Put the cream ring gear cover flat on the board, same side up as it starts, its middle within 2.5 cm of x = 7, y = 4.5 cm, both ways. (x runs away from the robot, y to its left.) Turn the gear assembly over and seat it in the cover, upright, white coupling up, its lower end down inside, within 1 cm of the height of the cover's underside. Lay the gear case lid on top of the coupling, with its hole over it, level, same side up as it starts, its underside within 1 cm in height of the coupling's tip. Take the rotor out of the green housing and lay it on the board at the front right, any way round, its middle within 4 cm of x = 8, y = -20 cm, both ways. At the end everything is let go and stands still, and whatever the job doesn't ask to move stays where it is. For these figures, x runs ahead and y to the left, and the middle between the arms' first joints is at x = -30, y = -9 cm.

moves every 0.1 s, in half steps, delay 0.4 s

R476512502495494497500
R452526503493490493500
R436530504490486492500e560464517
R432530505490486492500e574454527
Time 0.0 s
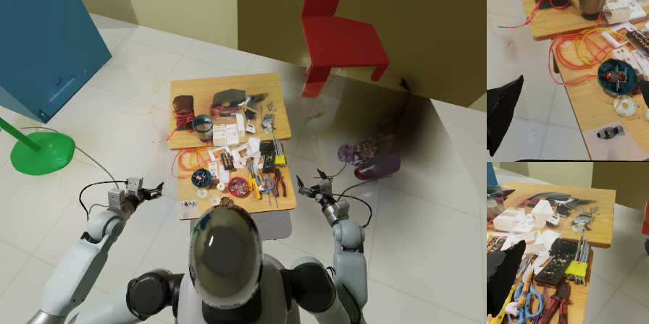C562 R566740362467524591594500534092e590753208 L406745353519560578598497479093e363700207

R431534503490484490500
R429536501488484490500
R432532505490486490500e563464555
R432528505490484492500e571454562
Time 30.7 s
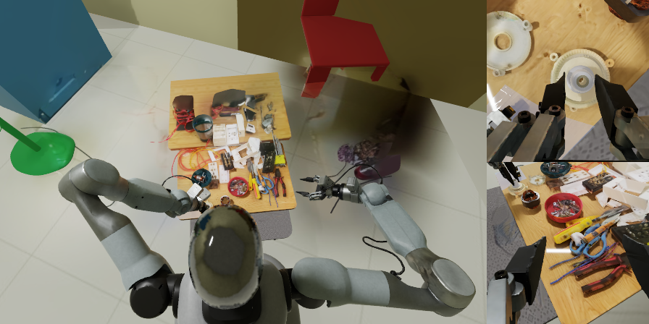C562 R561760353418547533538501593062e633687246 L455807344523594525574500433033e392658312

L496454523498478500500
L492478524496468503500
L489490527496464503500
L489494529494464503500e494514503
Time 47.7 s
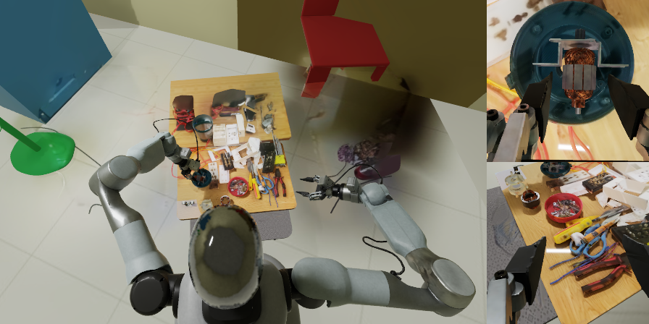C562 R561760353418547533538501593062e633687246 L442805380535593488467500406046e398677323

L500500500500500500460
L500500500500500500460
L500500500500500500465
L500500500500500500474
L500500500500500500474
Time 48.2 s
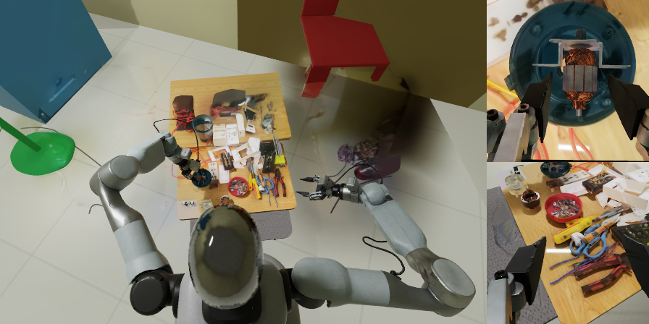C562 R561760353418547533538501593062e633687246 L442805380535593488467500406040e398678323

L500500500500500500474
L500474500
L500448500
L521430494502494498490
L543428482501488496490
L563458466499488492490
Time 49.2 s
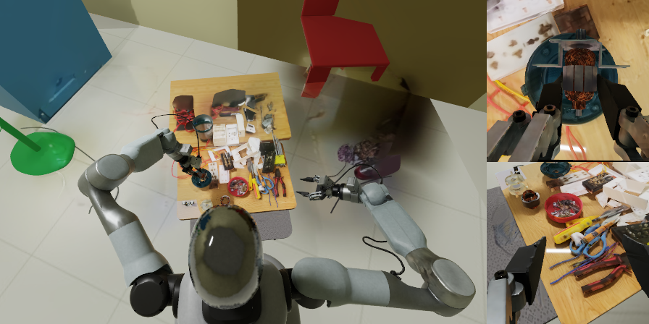C562 R561760353418547533538501593062e633687246 L448792379537592491473501404027e395669319

L564498464499486492490
L564498462499484492490
L566496463499484492490e484510491
L564498462499486492490e484512493
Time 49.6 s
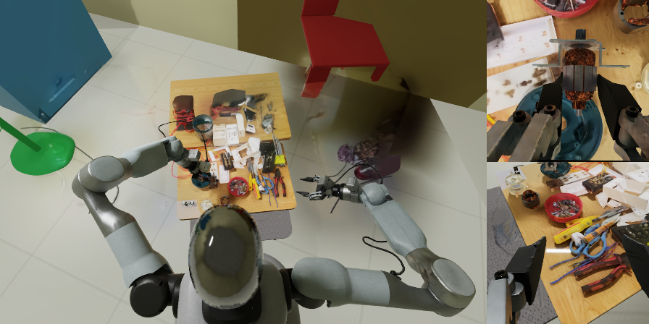C562 R561760353418547533538501593062e633687246 L461792372543590495484502401027e393666316

L568500461498486490490
L568500459498486490490
L564500460499486492490
L564502460499486492490
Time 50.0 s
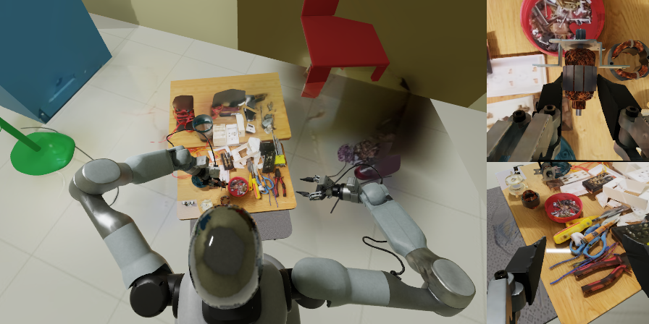C562 R561760353418547533538501593062e633687246 L474792366548588501497502400027e391667315

L566504459499486492490
L564504460497488493490
L564514460497490493490
L562524462499490494490
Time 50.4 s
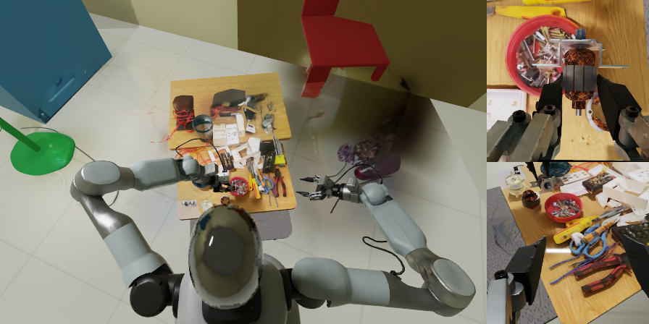C562 R561760353418547533538501593062e633687246 L487792360552585507509502400027e390669315

L556528461497492494490
L541534470e515544517
L525538483
L517536491
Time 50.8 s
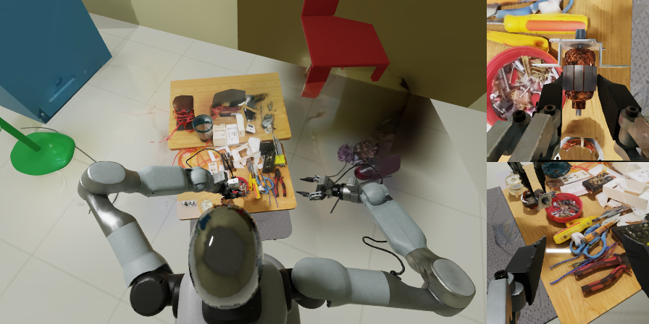C562 R561760353418547533538501593062e633687246 L501795353556582513520501402027e393675319

L515526495
L512520498
L506518499
L502516502
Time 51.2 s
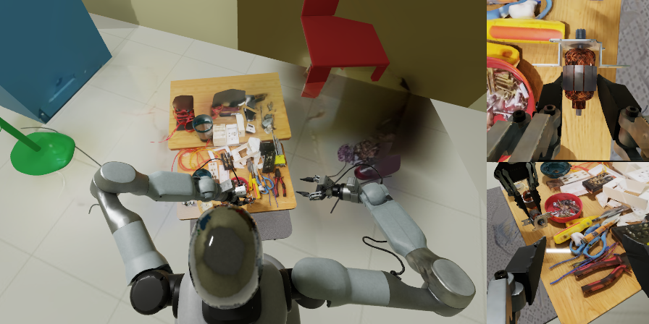C562 R561760353418547533538501593062e633687246 L507802349557582512522499402027e396682322

L500514500
L500512502
L500514502
L500514500
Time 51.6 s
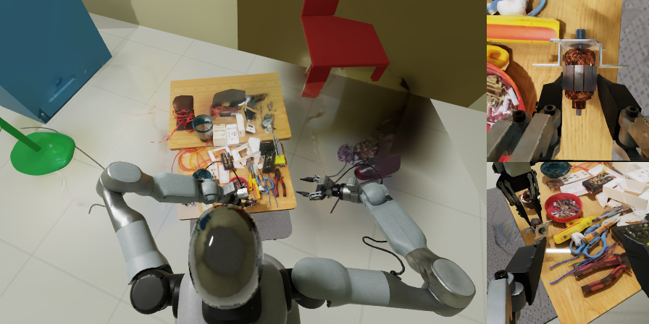C562 R561760353418547533538501593062e633687246 L509806348557581512522499402027e398686324

L500512500
L500506500
hold
hold
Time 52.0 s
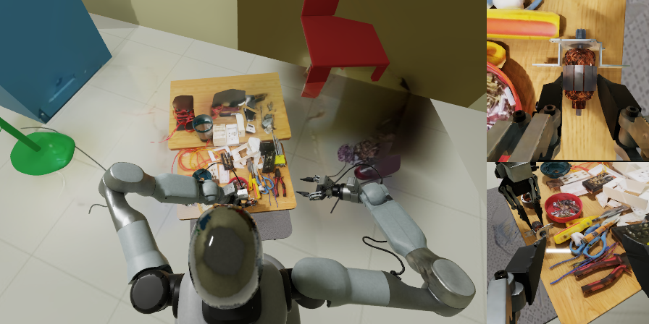C562 R561760353418547533538501593062e633687246 L509809348557581512522499402027e399687324

hold
L498502500500500500523
L498502500500500500523
L500502500500500500520
L500500500500500500508
hold
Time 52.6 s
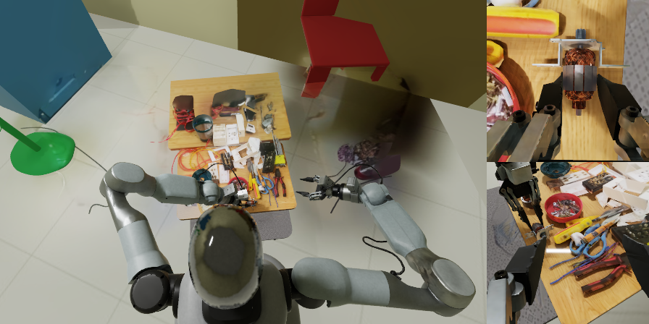C562 R561760353418547533538501593062e633687246 L509810348557581512522500402028e399688324

hold
hold
hold
L490452500
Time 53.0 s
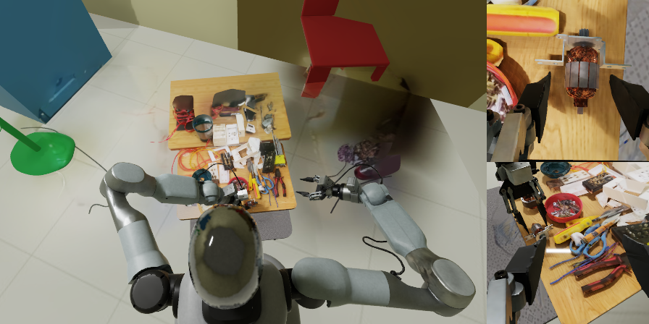C562 R561760353418547533538501593062e633687246 L509810348557581512522499402049e398687324

L481406497
L471384499
L462390493
L475436497
L495480497
L501500494
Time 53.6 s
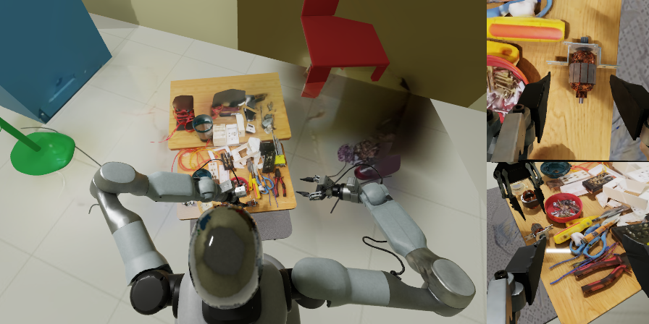C562 R561760353418547533538501593062e633687246 L504795348557581512522500402049e393679320

hold
hold
hold
hold
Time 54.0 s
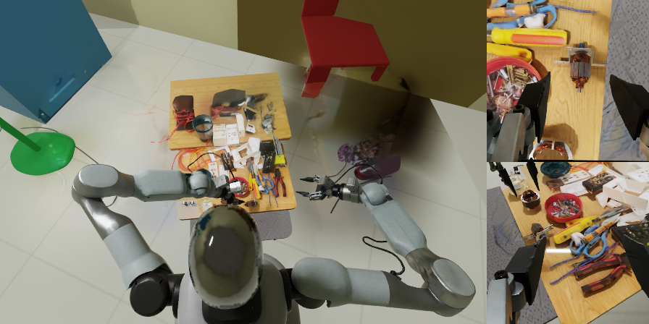C562 R561760353418547533538501593062e633687246 L501787348557581513522500402049e388673315

hold
hold
hold
hold
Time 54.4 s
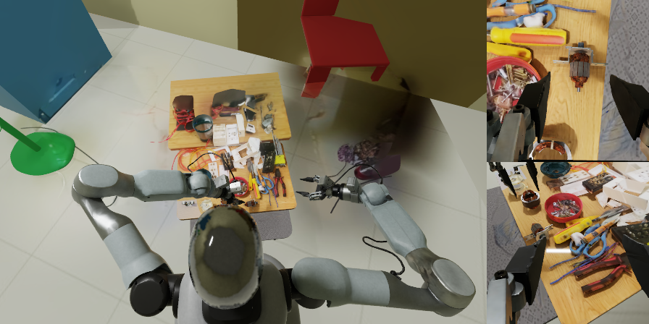C562 R561760353418547533538501593062e633687246 L501787348557581512522500402049e388673315

hold
hold
hold
hold
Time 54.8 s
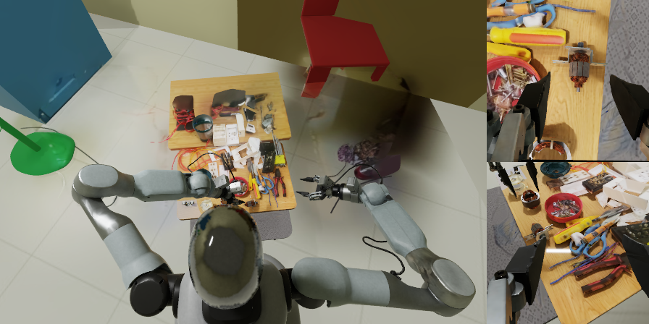C562 R561760353418547533538501593062e633687246 L501787348557581512522500402049e388673315

hold
hold
hold
hold
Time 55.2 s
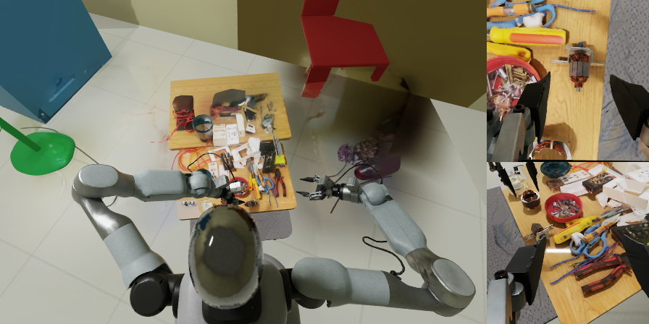C562 R561760353418547533538501593062e633687246 L501787348557581512522500402049e388673315

done
